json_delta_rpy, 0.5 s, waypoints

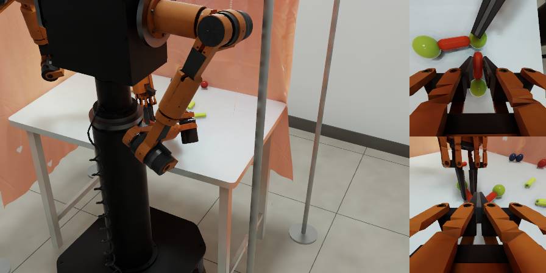R 323 60 50, 53 68 -51, 79 -61 0, 0. L 330 109 27, -25 -32 -91, -97 15 21, 17. Camera -1054 -867 1056, 74 39 -55, 47 -88 0

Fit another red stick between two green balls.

{"right": {"position": {"x": -0.2, "y": -0.3, "z": 0.0}}, "left": {"position": {"x": -0.4, "y": -4.1, "z": 1.9}, "rotation": {"roll": -0.3, "pitch": 0.3, "yaw": 0.2}, "grip": 0.17}}
